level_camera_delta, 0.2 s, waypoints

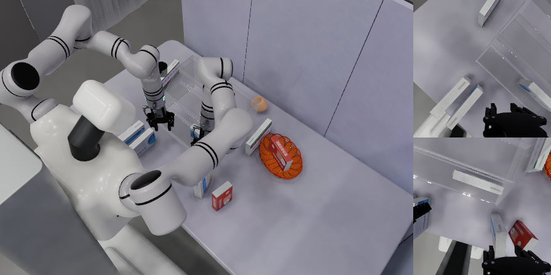R -15 1153 634, -12 94 -32, 92 -2 -39, 47. L -152 1185 777, 5 100 -1, 100 -5 -1, 37. Camera 1315, 0 85 53, 100 1 0

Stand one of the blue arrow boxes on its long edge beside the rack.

R500500500500500500501 L470501502499518503501
